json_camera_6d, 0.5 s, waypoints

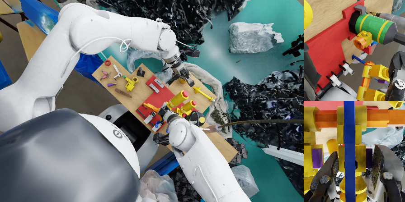R 64 40 735, -20 -32 93, -83 -44 -33, 43. L 166 -97 790, 51 61 60, 41 44 -80, 99. Camera 985, 0 -8 -100
{"right": {"position": [0.064, 0.040, 0.735], "rotation": [-0.516, 0.837, 0.182, -0.834, -0.442, -0.331], "gripper": 0.043}, "left": {"position": [0.166, -0.097, 0.790], "rotation": [0.754, -0.657, 0.024, 0.409, 0.440, -0.800], "gripper": 0.099}}

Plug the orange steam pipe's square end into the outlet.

{"right": {"position": [0.059, -0.006, 0.781], "rotation": [-0.549, 0.709, 0.444, -0.834, -0.501, -0.230], "gripper": 0.000}, "left": {"position": [0.165, -0.098, 0.790], "rotation": [0.754, -0.656, 0.023, 0.409, 0.443, -0.798], "gripper": 0.100}}
